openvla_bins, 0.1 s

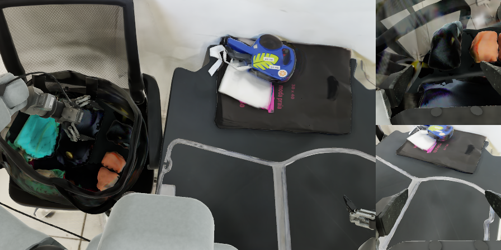R 423 159 1200, -25 -47 85, 95 -27 13, 100. L -271 -2 1506, 65 28 70, -26 96 -13, 89. Camera 1390, 0 -39 -92

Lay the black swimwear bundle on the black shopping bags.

128 128 128 128 128 128 255 130 128 130 128 128 129 224
